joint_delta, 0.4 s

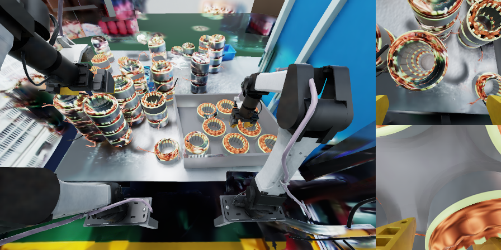R joints -6 108 75 -56 0 -5, 341 -267 56, 1 0 -100, -3 -100 0, 51. L joints 13 76 98 -85 7 11, 268 276 320, 47 0 -88, 2 -100 1, 94. Camera -75 1 567, 64 -2 -77, -2 -100 1

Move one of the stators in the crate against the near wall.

R497501481498497497499
